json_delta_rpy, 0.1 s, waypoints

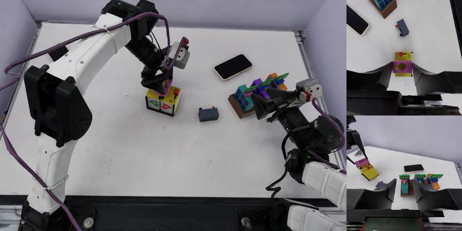R 341 -272 154, 92 40 1, 40 -92 -3, 52. L 386 9 133, -23 -67 -71, -95 31 2, 61. Camera -2 8 698, 44 -3 -90, 0 -100 3

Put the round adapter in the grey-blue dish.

{"right": {"position": {"x": -0.6, "y": 0.4, "z": 0.8}, "rotation": {"roll": -0.1, "pitch": 0.5, "yaw": -0.3}}, "left": {"position": {"x": -1.4, "y": 0.8, "z": 20.3}, "rotation": {"roll": -1.2, "pitch": -1.5, "yaw": 0.0}, "grip": 0.21}}
